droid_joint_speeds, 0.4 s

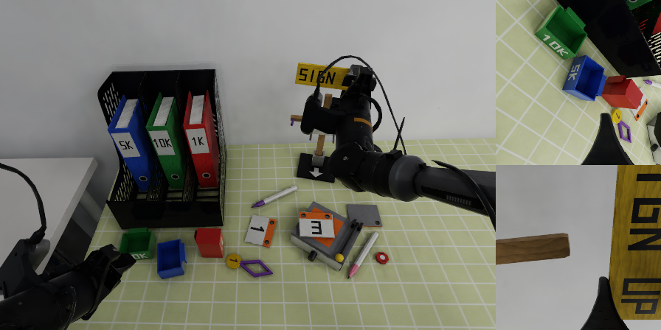R joints 31 109 -69 54 -56 -127, 515 -166 282, 98 -21 7, -8 -5 100, 47. L joints -8 37 -24 -12 40 -46, 190 246 169, 65 -21 -73, 47 -65 60, 37. Camera 23 24 591, 67 4 -74, 0 -100 -5

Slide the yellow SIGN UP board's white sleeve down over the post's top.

[0.00, 0.06, 0.04, 0.01, -0.04, -0.03, 0.64, -0.02, 0.01, 0.01, 0.02, -0.01, -0.03, 0.63]
